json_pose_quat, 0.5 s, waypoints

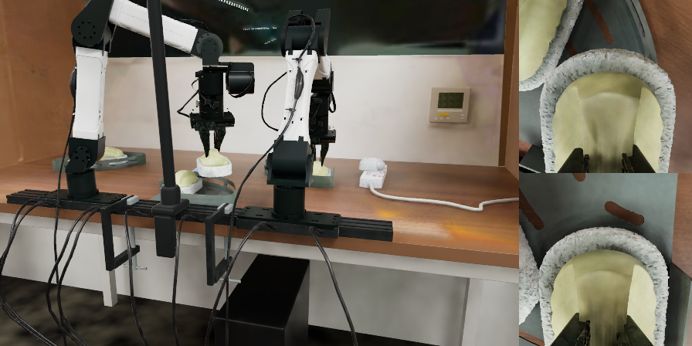R 414 -237 55, 16 1 -99, 10 -100 0, 11. L 152 -19 119, 16 7 -98, 50 -87 2, 12. Camera -749 -422 288, 93 29 -22, 30 -95 0
{"right": {"position": [0.414, -0.237, 0.055], "rotation": [0.002, -0.995, -0.050, -0.081], "gripper": 0.011}, "left": {"position": [0.152, -0.019, 0.119], "rotation": [0.015, -0.962, -0.258, -0.087], "gripper": 0.012}}

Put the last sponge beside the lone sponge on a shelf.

{"right": {"gripper": 0.004}, "left": {"position": [0.152, -0.018, 0.115], "rotation": [0.019, -0.962, -0.258, -0.086], "gripper": 0.000}}
